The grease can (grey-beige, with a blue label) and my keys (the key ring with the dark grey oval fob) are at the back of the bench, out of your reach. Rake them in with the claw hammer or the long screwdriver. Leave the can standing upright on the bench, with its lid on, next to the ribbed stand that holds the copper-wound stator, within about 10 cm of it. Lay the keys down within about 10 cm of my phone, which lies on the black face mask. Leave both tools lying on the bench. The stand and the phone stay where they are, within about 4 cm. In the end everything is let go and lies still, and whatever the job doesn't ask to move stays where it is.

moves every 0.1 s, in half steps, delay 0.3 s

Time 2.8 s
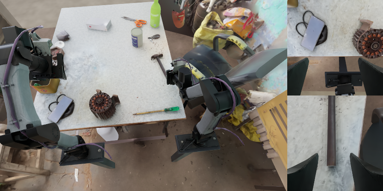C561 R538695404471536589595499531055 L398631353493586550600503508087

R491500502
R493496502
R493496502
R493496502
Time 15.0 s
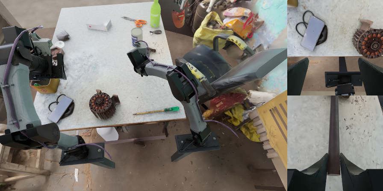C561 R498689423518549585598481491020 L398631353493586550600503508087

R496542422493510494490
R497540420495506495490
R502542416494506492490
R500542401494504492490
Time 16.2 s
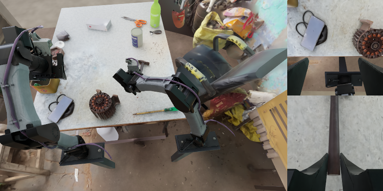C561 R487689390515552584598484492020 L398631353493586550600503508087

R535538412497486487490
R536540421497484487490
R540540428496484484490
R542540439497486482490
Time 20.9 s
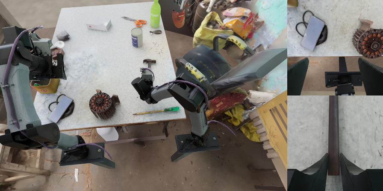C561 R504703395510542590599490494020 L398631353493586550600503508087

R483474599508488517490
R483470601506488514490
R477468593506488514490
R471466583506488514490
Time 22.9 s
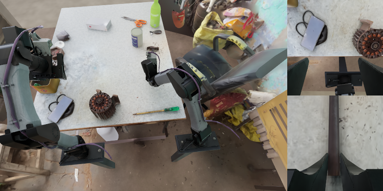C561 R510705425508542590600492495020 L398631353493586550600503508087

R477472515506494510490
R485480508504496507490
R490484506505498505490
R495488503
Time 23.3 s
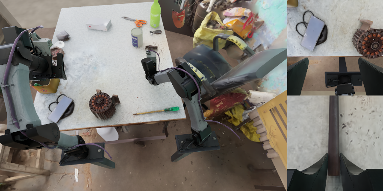C561 R508703428505542591600495497020 L398631353493586550600503508087

R498490501
R500492500
R500494500
R500494500
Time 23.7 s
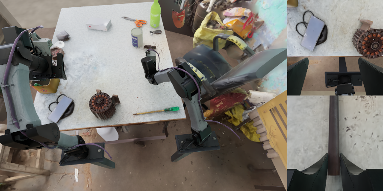C561 R507702429502541591600497499020 L398631353493586550600503508087

R500494500
R500494500
R502494501
R502496501
R502496501
R502496501
R502496501
R502496499
R502496501
R496496528500504500490
R493498556500508500490
R487500584502510501490
R494522590501512498490
R504542561495512495490
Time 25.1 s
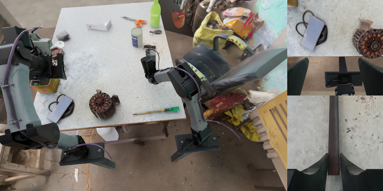C561 R505700431502540592600498498020 L398631353493586550600503508087

R498546553493510494490
R488544551493508494490
R474542555495506495490
R469542554495502495490
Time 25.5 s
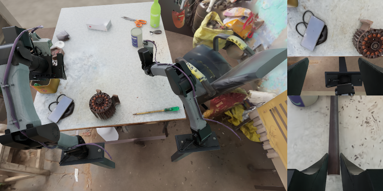C561 R502696444506536593600500493020 L398631353493586550600503508087

R463542546495492495490
R460542539497482495490
R469542523495470495490
R476544512492460492490
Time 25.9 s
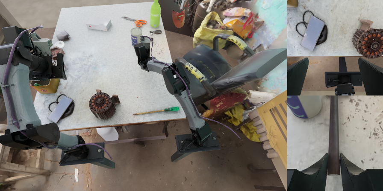C561 R497696454509536593600500490020 L398631353493586550600503508087

R477546485490460491490
R470550457488462491490
R462550425484462489490
R449536405484460491490
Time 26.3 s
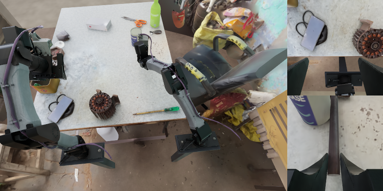C561 R494696459501533594600502499020 L398631353493586550600503508087

R438526392486458492490
R431526381488456492490
R430524392488456492490
R437522389488456492490
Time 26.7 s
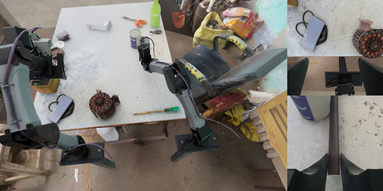C561 R495699453492535593600500508020 L398631353493586550600503508087

R444520387489458495490
R451520383489460495490
R454520380489462493490
R459520379491462493490
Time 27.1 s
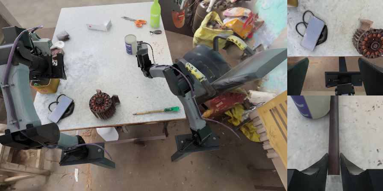C561 R491700440482537591598499520020 L398631353493586550600503508087

R461520379491464493490
R464520380491466493490
R467520379491468493490
R471520380491470493490
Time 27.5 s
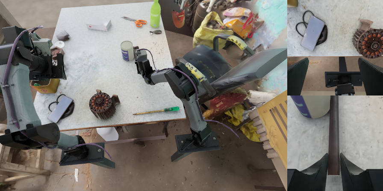C561 R488700426472539588595500530020 L398631353493586550600503508087

R475520381491470493490
R477522380493472494490
R478522382493474494490
R481524381492474492490
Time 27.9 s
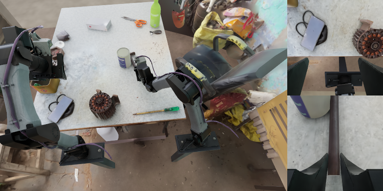C561 R486699411465540585592500538020 L398631353493586550600503508087

R483522381492476492490
R487524389493478494490
R489524389493478494490
R491526388491478493490
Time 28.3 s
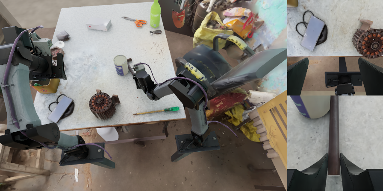C561 R484699397459540582589499546020 L398631353493586550600503508087

R495524397491480493490
R496526401491482493490
R498526408493482494490
R500528415493484494490
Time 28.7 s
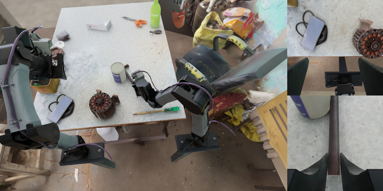C561 R482699383453540579586499552020 L398631353493586550600503508087

R500528423494484492490
R502528438494486492490
R503528445494488492490
R504528447492488492490
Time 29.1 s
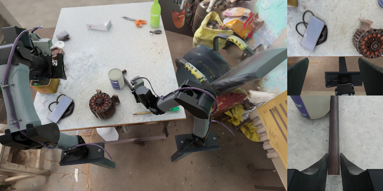C561 R481698372450540576583499556020 L398631353493586550600503508087

R506528448492488492490
R506528450492486492490
R506530450494486492490
R506532450494486492490
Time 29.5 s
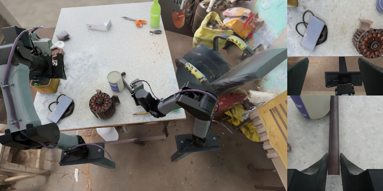C561 R481698368449540576582499557020 L398631353493586550600503508087

R506532450492486492490
R506530456492488492490
R505530460492488492490
R506532464492488490490
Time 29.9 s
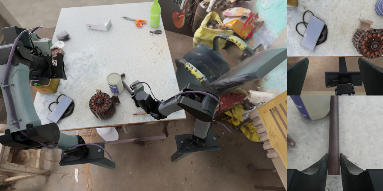C561 R481698365448540575582499558020 L398631353493586550600503508087

R505532466492488490490
R505532466492488490490
R505532466492488490490
R507530469494488492490
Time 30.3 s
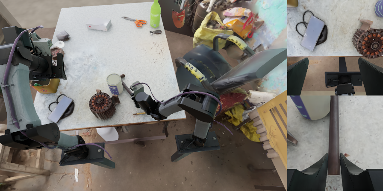C561 R481698364447540575582499558020 L398631353493586550600503508087

R504528476494490492490
R502522484495492495490
R500514492497494495490
R500512494497496497490
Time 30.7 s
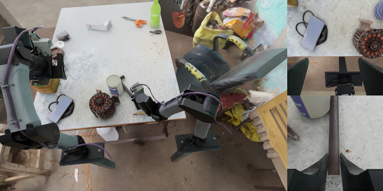C561 R481699362446542573580499560020 L398631353493586550600503508087

R500510494
R499508496
R499506498
R498506499
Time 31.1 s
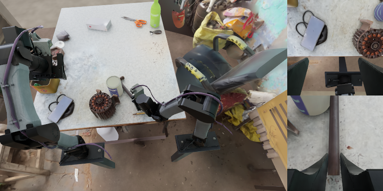C561 R481700361446544572579498561020 L398631353493586550600503508087

R500504500
hold
hold
hold
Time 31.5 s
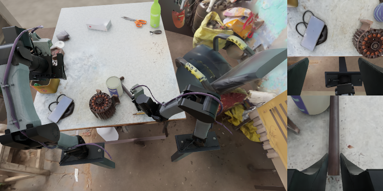C561 R481701360445544571579498562020 L398631353493586550600503508087

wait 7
R512502524502504501490
R526506549502508501490
R536506574502512501490
R545504591502518499490
R543498584505522497490
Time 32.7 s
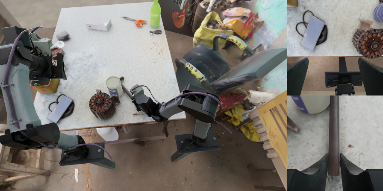C561 R481702360445545570578499562020 L398631353493586550600503508087

R545488600509528498490
R550488611509532498490
R553488618509534498490
R558488622509536496490
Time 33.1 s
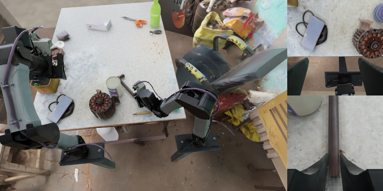C561 R484704367443546568577502563020 L398631353493586550600503508087

R560488622510536494490
R558490615510534494490
R558490613510534494490
R555488608510532494490
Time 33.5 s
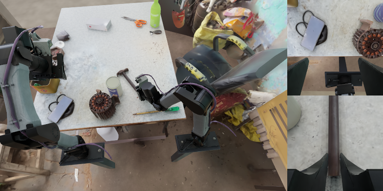C561 R487704379448546572582503557020 L398631353493586550600503508087

R554490600510530494490
R549490586510528494490
R545492577508526494490
R540494567508524494490
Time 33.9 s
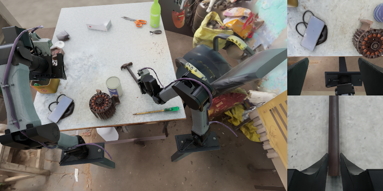C561 R490704391453545576586503551020 L398631353493586550600503508087

R537496562508522494490
R540498552508520494522
R539498546508520494522
R540496542506520493519
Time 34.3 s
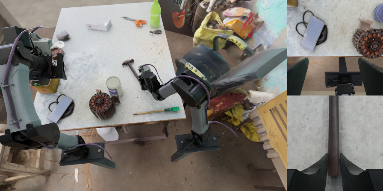C561 R490704397455544578587503549020 L398631353493586550600503508087

R535488539508518494500
R535484539510518494500
R535484539510518494500
R530486535507518496500
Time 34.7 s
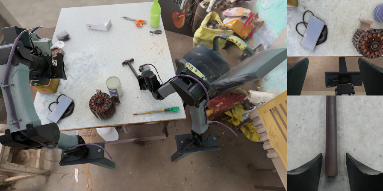C561 R491706399456545578588503548041 L398631353493586550600503508087

R523490523518514501500
R520494510529510508500
R523512492531506508500
R528544473522504502500
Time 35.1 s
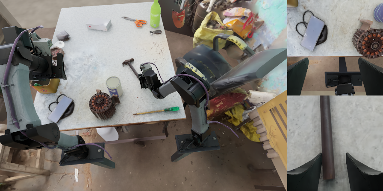C561 R493704402460542581590501544041 L398631353493586550600503508087

R523556469509502496500
R518554474500502492500
R513544477496500491500
R513548477492500490500
